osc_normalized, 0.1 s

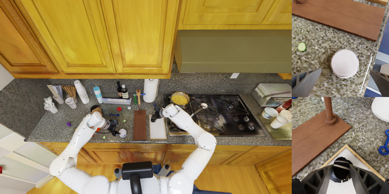R 597 -148 91, 43 40 -81, 67 -74 0, 25. L 461 182 97, 13 -45 -88, -96 -29 1, 77. Camera -87 -37 1111, 67 -4 -74, -6 -100 -1

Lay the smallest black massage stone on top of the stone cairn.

[0.004, -0.005, -0.017, 0.000, 0.000, 0.000, 1.00, 0.000, 0.000, 0.000, 0.000, 0.000, 0.000, -1.00]
